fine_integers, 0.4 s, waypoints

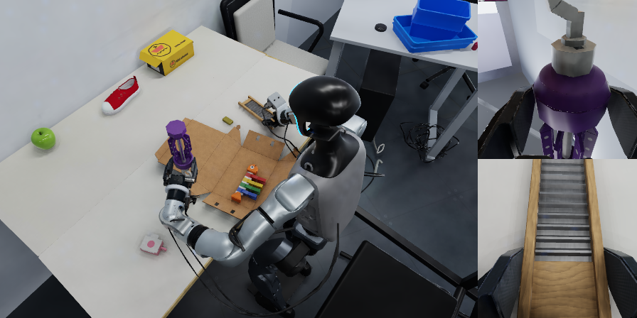R 313 -245 23, 72 -14 -68, -17 -99 2, 62. L 325 184 196, 55 -83 10, 83 55 -2, 57. Camera -145 516 958, 37 -46 -81, -78 -63 0
31326,-24466,2324,27932,-2266,12141,6192,32518,18368,19569,7030,13547,-8092,5723

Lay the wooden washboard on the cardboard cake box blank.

31263,-21217,8087,28963,1813,13234,4470,32593,18447,19593,6981,13530,-8078,3960
